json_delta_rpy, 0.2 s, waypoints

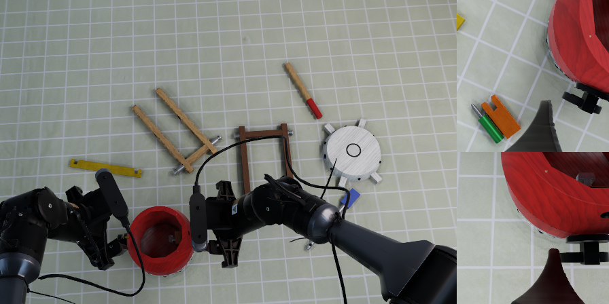R 240 71 80, 0 50 -87, 100 4 2, 47. L 239 229 117, 10 -32 -94, -90 -43 5, 64. Camera -5 42 1074, 37 -2 -93, -4 -100 0

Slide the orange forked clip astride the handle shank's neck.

{"left": {"position": {"x": 15.4, "y": 17.8, "z": 8.2}, "rotation": {"roll": 1.8, "pitch": 1.1, "yaw": 23.9}, "grip": 0.65}}
